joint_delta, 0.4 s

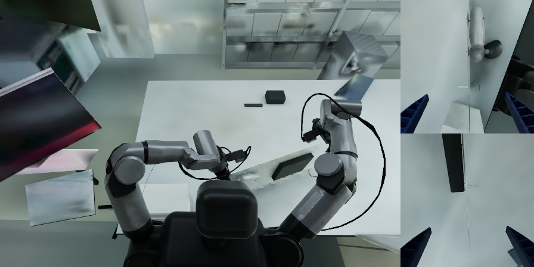R joints 61 -148 -54 -40 58 -82 -32, 473 -527 406, 11 -20 -97, 95 32 4, 102. L joints 31 171 71 -109 -43 -47 -94, 303 -64 405, 13 -32 -94, -93 -37 0, 102. Camera -103 23 1306, 56 3 -83, 2 -100 -2

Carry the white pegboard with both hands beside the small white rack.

R501466553544454498461500 L505515504512501504501500
